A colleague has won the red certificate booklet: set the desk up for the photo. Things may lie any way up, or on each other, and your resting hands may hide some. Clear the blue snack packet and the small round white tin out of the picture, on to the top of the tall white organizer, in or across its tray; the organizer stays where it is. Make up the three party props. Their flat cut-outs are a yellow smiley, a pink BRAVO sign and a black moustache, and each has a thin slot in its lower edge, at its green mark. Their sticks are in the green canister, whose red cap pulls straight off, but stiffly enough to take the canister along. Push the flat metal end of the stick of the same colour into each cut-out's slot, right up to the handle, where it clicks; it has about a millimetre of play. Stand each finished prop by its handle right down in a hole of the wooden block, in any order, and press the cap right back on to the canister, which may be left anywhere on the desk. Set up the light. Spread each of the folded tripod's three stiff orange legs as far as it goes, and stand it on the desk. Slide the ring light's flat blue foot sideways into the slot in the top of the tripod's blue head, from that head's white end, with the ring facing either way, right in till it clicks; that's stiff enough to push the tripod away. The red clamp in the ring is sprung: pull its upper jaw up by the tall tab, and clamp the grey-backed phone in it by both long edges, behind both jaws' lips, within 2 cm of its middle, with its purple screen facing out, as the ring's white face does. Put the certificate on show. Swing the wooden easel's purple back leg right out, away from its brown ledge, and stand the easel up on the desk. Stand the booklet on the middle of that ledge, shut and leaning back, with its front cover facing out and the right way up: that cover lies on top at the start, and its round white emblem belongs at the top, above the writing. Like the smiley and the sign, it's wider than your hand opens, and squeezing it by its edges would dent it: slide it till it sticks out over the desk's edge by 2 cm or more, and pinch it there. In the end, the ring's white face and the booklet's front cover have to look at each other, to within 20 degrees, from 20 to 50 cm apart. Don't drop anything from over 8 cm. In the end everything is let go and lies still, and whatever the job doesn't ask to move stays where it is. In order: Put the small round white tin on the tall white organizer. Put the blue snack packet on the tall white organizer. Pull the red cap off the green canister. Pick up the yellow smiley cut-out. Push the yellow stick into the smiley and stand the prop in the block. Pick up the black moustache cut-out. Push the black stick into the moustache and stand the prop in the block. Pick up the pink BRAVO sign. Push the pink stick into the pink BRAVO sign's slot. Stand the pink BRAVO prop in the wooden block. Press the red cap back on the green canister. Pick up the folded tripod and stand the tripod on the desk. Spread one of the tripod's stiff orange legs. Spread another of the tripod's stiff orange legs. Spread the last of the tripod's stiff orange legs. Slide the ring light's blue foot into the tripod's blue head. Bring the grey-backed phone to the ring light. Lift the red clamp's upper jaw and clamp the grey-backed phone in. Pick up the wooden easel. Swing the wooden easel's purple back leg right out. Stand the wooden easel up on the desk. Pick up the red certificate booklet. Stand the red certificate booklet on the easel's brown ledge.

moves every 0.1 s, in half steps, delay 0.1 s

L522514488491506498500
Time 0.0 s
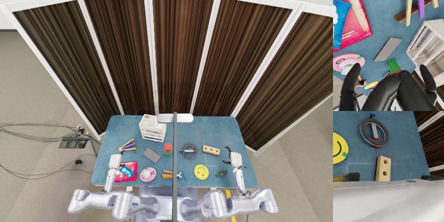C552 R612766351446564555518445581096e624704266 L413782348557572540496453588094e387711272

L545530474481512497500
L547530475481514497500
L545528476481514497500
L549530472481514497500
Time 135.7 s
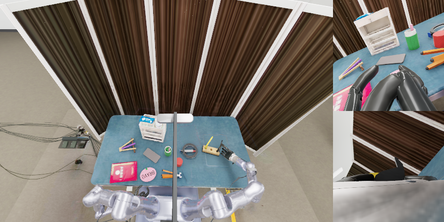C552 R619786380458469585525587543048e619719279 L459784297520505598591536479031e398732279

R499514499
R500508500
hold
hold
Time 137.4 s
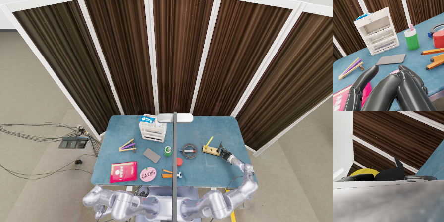C552 R619793381458468585524586544048e615726283 L459784297520505598591536479032e398732279

R500512494
R501512493
R500512492
R500512492
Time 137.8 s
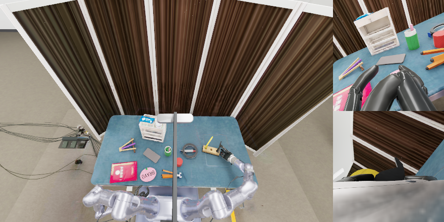C552 R619793381458468585524586545048e615727283 L459784297520505598591536479032e398732279

R501512493
R501512493
R501512493
R501512493
R501512493
R498512493
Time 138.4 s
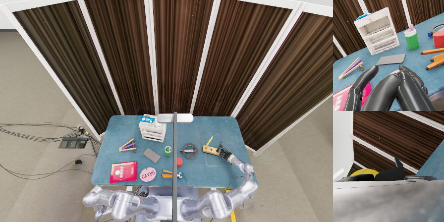C552 R619793381459468585524586545048e615727283 L459784297520505598591536479032e398732279

R498512493
R501512493
R502512491
R501512493
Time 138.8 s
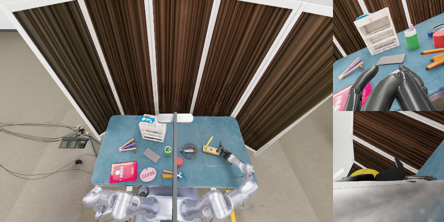C552 R619793381459467585524586545048e615727283 L459784297520505598591536479032e398732279

R501512493
R501512493
R500512492499500499524 L500512521487494496505
R500512492499500499524 L498522544475486491505
R511518472497500497519 L499524555474482490507
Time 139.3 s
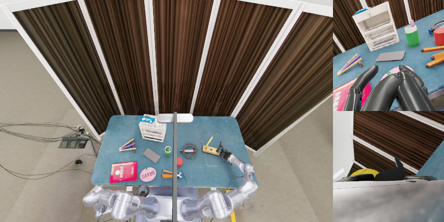C552 R619793381458468585524586544053e615727282 L459786300517512598592533480033e399732279

R522518458499500499506 L501524552472480489506
R527522449 L501524552472480489508
R525526445 L501524552472482489507
R515512468 L500524554472482489507
